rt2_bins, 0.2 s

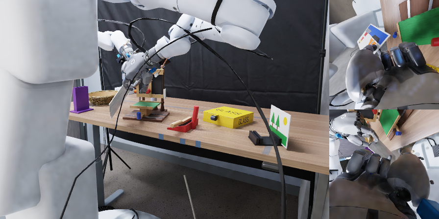R 256 -24 180, 58 29 -76, 21 -96 -21, 32, tips -48 -145 236, -44 -183 235, -20 -146 137, 1 -147 132, 19 -153 122. L 331 76 180, -63 7 -77, 36 -86 -37, 0, tips -28 164 225, -28 171 226, -8 146 136, 12 148 131, 31 154 121. Camera -554 -615 336, 85 48 -23, 50 -87 1

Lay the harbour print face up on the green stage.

0 142 114 117 123 120 131 159 128 128 128 128 128 128 128 128 128 128 128 128 128 128 128 125 136 127 131 141 143 255 128 128 128 128 128 128 128 128 128 128 128 128 128 128 128
